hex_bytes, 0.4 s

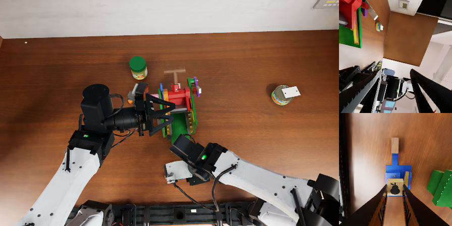R 65 750 75, -15 99 -2, -23 -1 97, 29. L -1 517 200, 98 12 16, 8 -97 23, 56. Camera 785, -1 93 36, 100 1 0

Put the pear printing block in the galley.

7DD80280A800800800FFF8008008008008008006C1
